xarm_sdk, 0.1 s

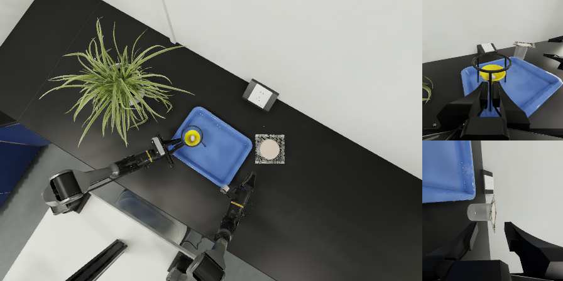R 506 -330 111, 99 11 -13, 13 1 99, 43. L 464 4 89, 82 -50 -26, -52 -85 0, 5. Camera 441 -170 1126, 10 6 -99, 52 -85 0
right.set_servo_cartesian([505.7, -329.5, 111.0, 97.4, -0.1, 96.2])
right.set_gripper_position(375)
left.set_servo_cartesian([464.5, 4.5, 88.5, 179.2, -74.7, -30.6])
left.set_gripper_position(44)

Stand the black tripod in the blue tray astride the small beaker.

right.set_servo_cartesian([505.8, -329.4, 111.2, 97.5, -0.1, 96.3])
right.set_gripper_position(377)
left.set_gripper_position(4)
